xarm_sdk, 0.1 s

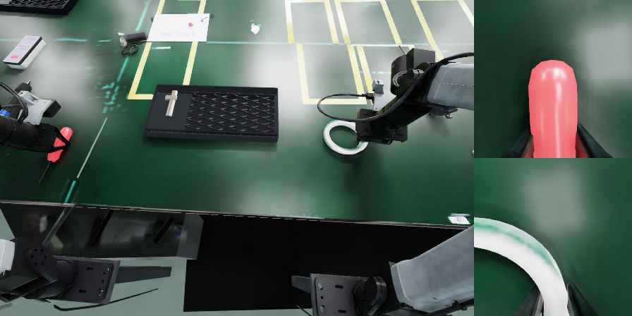R 366 -366 14, 20 -2 -98, -13 -99 0, 18. L 314 446 14, 31 -3 -95, -6 -100 1, 25. Camera 45 -69 521, 44 6 -90, 6 -100 -3
right.set_servo_cartesian([365.8, -366.3, 13.9, -179.9, -11.4, -7.3])
right.set_gripper_position(154)
left.set_servo_cartesian([313.7, 446.2, 14.5, 179.3, -17.9, -3.2])
left.set_gripper_position(220)

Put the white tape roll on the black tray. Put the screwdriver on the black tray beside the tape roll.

right.set_servo_cartesian([363.4, -366.2, 48.7, -180.1, -10.4, -7.3])
right.set_gripper_position(80)
left.set_servo_cartesian([315.9, 446.8, 60.7, 179.4, -18.5, -3.7])
left.set_gripper_position(123)
